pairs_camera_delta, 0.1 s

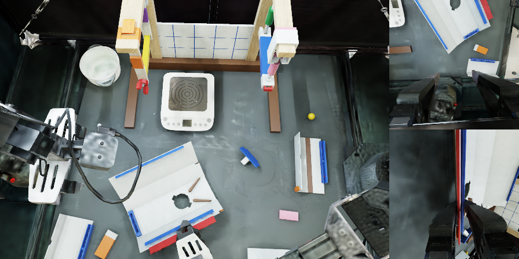R -20 236 744, -31 -39 87, -30 -83 -48, 9. L -213 71 568, 16 37 92, -5 93 -36, 57. Camera 836, 0 -36 -93

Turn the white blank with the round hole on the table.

R: position x=+6 y=+12 z=-1 rotation rx=+0.0 ry=-1.0 rz=-2.4 grip=-9 | L: position x=+0 y=+0 z=+0 rotation rx=+0.0 ry=+0.0 rz=-0.1 grip=+1
